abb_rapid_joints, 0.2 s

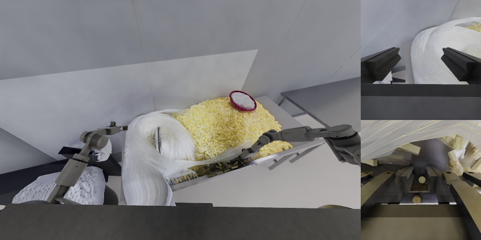R joints 138 -52 -16 52 -84 28 14, 547 -486 19, 7 2 -100, 28 -96 0, 24. L joints 77 95 -96 -91 10 56 -17, 698 467 258, 74 -1 -68, 0 -100 1, 74. Torso joints 177. Base. Camera 109 3 990, 67 1 -74, 1 -100 0
T_ROB_R: MoveAbsJ [138.1,-51.6,-15.7,52.2,-83.8,28.4,13.9], vmax, fine, tool0;
T_ROB_R: g_MoveTo 23.8;
T_ROB_L: MoveAbsJ [76.5,95.3,-96.0,-91.1,9.9,55.9,-16.6], vmax, fine, tool0;
T_ROB_L: g_MoveTo 74.2;
Set_torso [176.7];
Set_base [0.0,0.0,0.0];

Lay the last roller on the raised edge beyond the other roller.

T_ROB_R: MoveAbsJ [137.9,-51.6,-15.4,51.5,-82.6,28.8,11.5], vmax, fine, tool0;
T_ROB_R: g_MoveTo 25.9;
